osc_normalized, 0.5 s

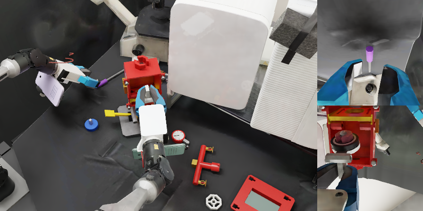R 414 -48 271, 74 66 -10, -67 74 -3, 10. L 503 267 57, 59 -14 -79, 24 97 0, 37. Camera -191 -482 1119, 53 34 -78, 54 -84 0

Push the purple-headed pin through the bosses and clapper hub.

[0.118, 0.123, -0.024, 0.031, 0.017, 0.080, 1.00, 0.000, 0.000, 0.000, 0.000, 0.000, 0.000, 0.45]
